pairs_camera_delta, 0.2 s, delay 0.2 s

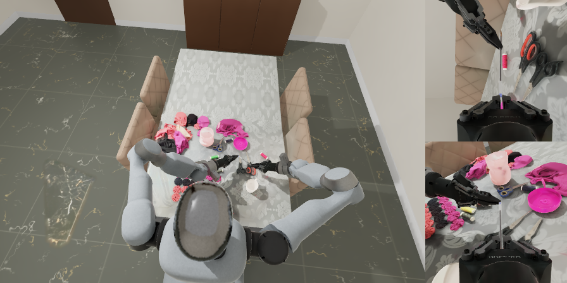R 241 145 1374, -72 0 69, 60 -50 63, 7. L 154 93 1404, 79 -26 56, -24 70 67, 5. Camera 1318, 3 -54 -84

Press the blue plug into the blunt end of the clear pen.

R: position x=-6 y=-3 z=-3 rotation rx=+0.4 ry=-0.9 rz=-0.1 grip=-7 | L: position x=-1 y=+1 z=-4 rotation rx=-0.4 ry=-0.1 rz=+0.0 grip=+15
